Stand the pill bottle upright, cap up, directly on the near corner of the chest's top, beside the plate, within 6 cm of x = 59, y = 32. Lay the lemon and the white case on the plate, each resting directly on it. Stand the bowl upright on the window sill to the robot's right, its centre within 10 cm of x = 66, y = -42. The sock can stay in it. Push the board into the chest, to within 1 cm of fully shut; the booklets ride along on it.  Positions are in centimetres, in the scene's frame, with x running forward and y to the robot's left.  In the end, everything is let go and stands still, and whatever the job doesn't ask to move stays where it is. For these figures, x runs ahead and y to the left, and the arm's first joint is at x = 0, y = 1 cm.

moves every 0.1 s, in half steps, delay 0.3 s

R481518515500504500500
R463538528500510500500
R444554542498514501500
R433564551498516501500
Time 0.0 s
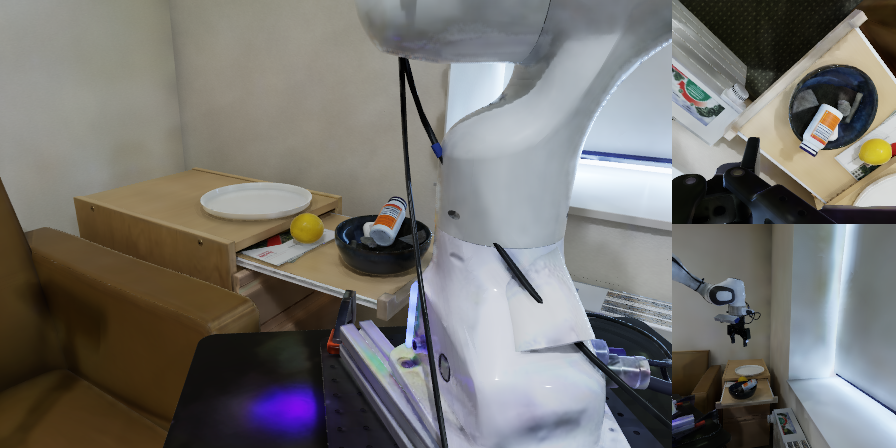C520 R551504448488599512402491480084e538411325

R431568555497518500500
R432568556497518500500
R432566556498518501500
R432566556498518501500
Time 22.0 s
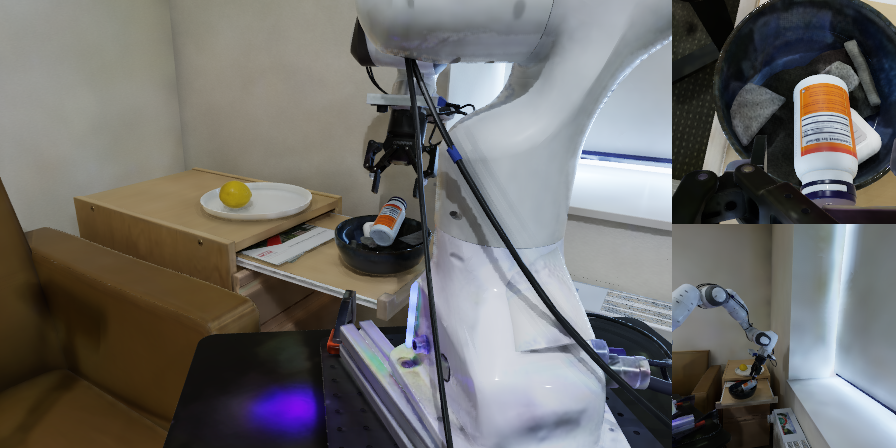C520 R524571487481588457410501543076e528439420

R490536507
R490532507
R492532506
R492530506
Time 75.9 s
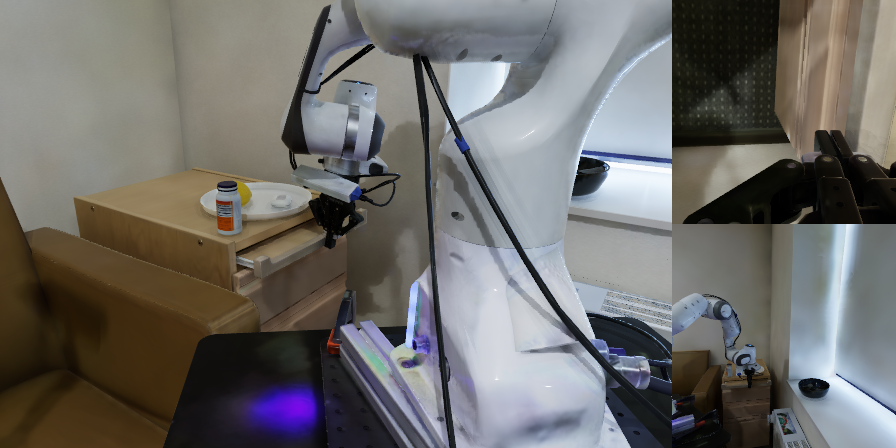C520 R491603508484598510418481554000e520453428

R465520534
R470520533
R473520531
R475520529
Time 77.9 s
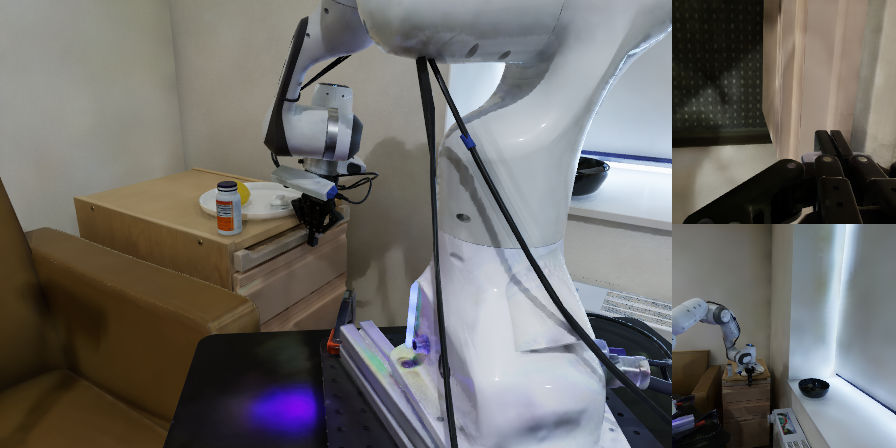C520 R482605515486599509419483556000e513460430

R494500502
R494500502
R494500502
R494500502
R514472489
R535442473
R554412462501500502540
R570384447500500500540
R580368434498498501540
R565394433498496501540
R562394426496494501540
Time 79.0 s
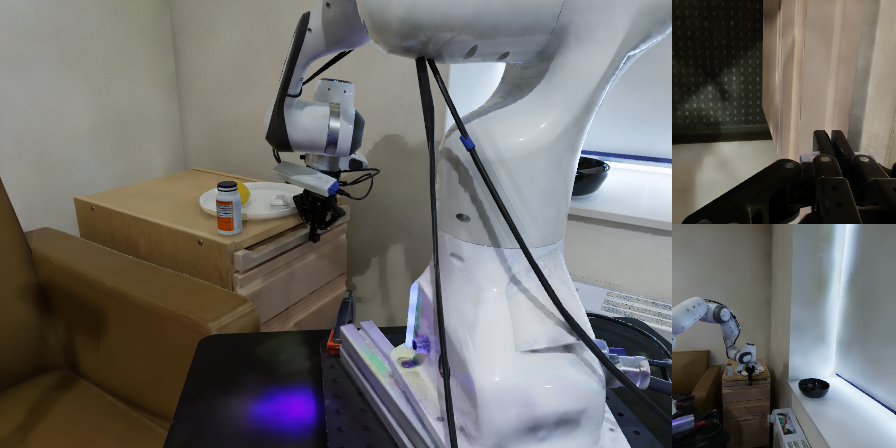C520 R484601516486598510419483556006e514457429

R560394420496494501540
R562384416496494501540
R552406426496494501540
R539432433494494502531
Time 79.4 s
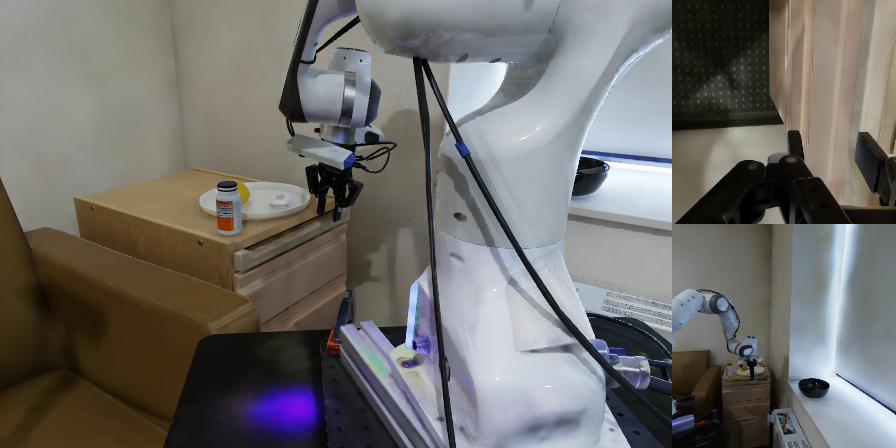C520 R492587514487598512420482557040e519445423

R525462441494494502523
R519482448497494502514
R516490455497494502506
R517490460497494502500
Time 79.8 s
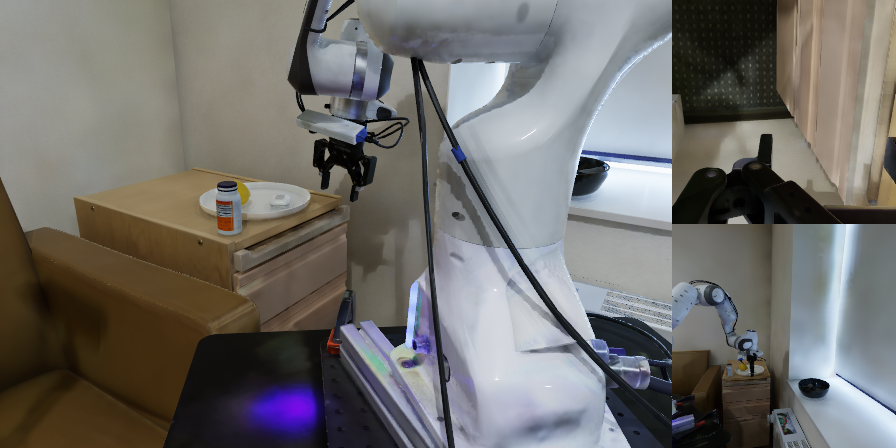C520 R497576510487598512420483558069e521436417

R516488465
R513492470
R505498476
R499504486
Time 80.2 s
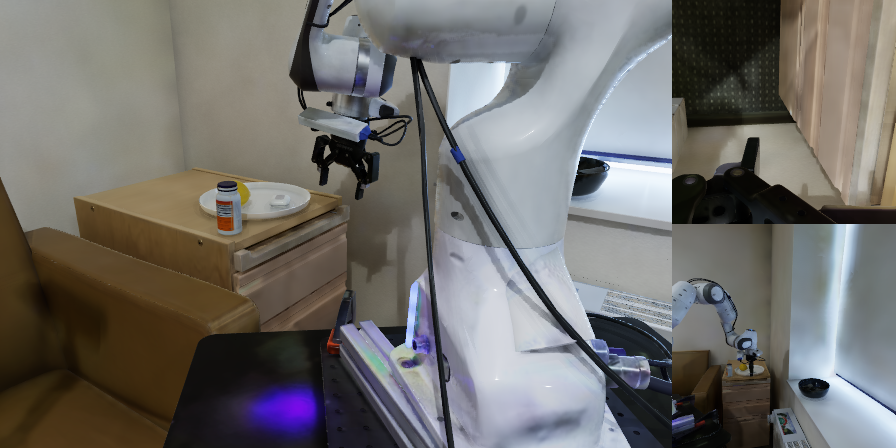C520 R498574507486598510419483556084e523433416

R496506495
R497506502
R498504507
R499504508
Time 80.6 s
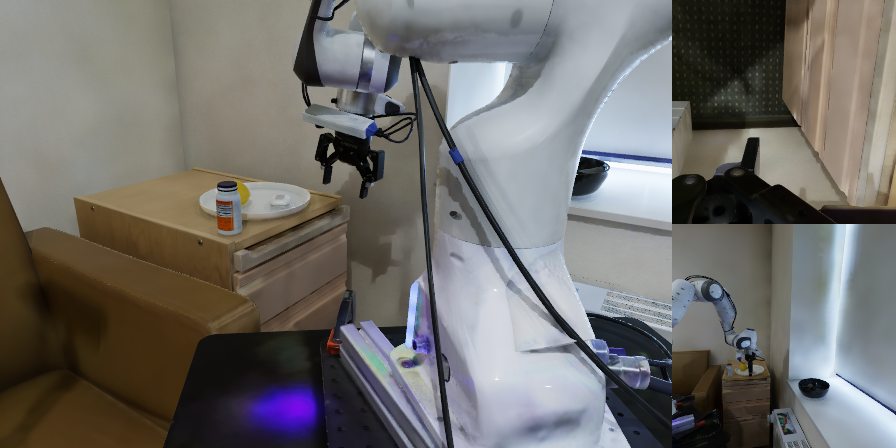C520 R499573503486599509419483556084e524431414

R499504508
R499504508
R499504506
R499504506
R499504506
R499504506
R499504506
R499504506
R500504503
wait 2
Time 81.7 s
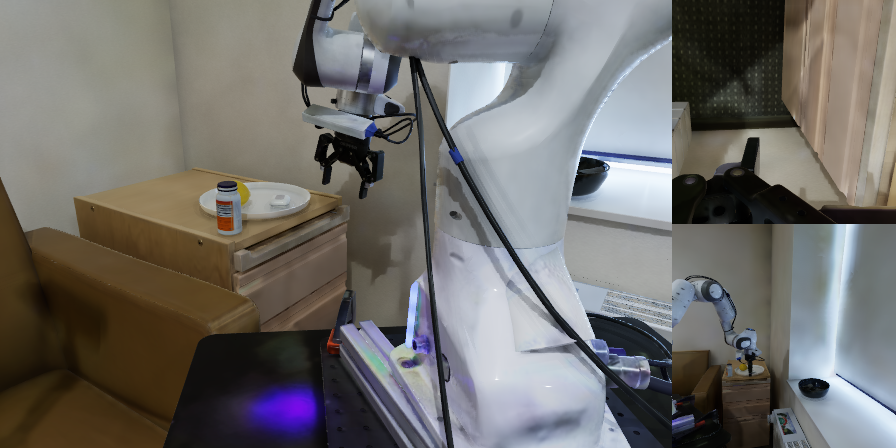C520 R499573503485598509419483556084e524431414

hold
hold
hold
hold
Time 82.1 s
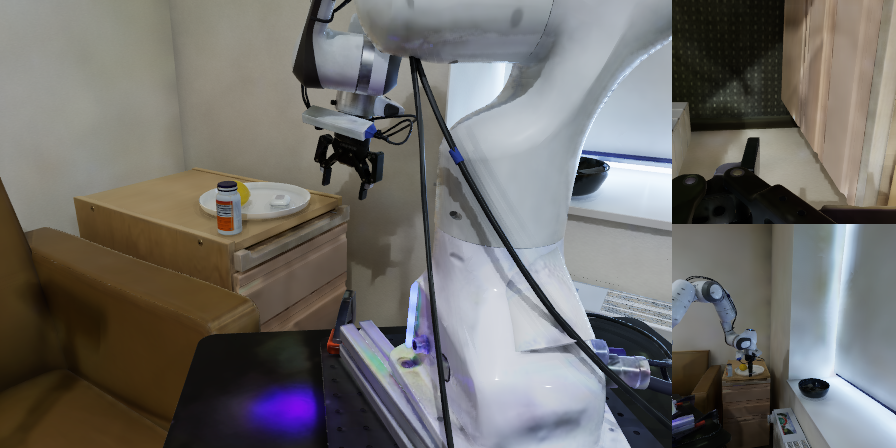C520 R499574504485598509419483556084e524431414

hold
hold
hold
hold
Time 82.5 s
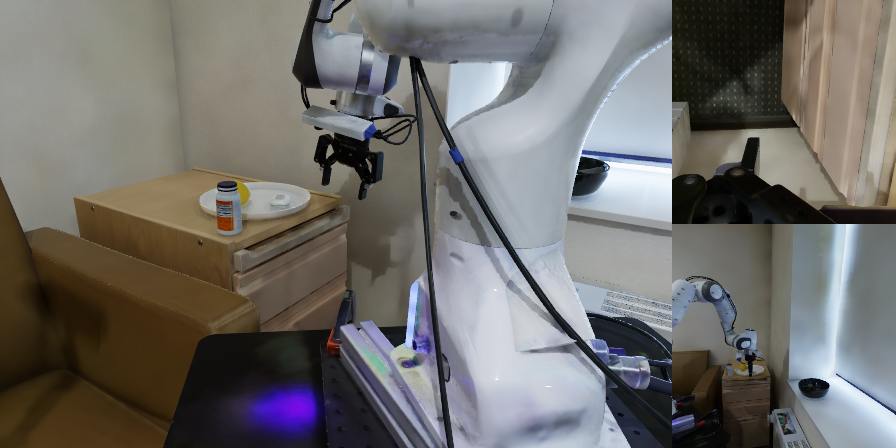C520 R499574504485598509419483556084e524431414

done
